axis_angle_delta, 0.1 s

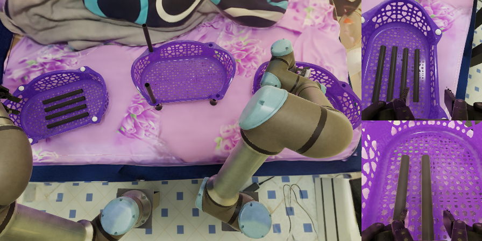R 545 -500 47, -23 -49 -84, -91 42 1, 56. L 389 681 239, -5 -45 -89, -92 -33 22, 57. Camera 121 1 1034, 27 3 -96, 2 -100 -3

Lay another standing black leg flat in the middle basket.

right position: 0.1 0.0 1.8; rotation: -0.42 -0.91 0.03 0.1; gripper: 5.6
left position: 0.0 0.0 0.0; gripper: 5.6
